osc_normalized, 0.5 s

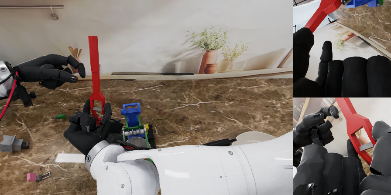R 467 127 273, 97 -21 -8, -21 -98 5, 37, tips -1 -122 203, 11 -168 194, -25 -133 94, -8 -135 88, 8 -125 80. L 510 171 335, -19 -98 6, 89 -20 -41, 22, tips -6 134 198, 3 159 189, -23 131 94, -13 128 84, 4 124 76. Camera 160 -10 625, 69 0 -73, 0 -100 0

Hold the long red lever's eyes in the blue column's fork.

[0.000, 0.006, -0.007, 0.000, 0.000, 0.000, 1.00, 0.000, 0.000, 0.000, 0.000, 0.000, 0.000, 0.000, 0.000, 0.000, 0.000, 0.000, 0.000, 0.000, 0.000, 0.000, -0.041, -0.109, -0.056, -0.001, 0.012, 0.001, 0.48, 0.000, 0.000, 0.000, 0.000, 0.000, 0.000, 0.000, 0.000, 0.000, 0.000, 0.000, 0.000, 0.000, 0.000, 0.000]
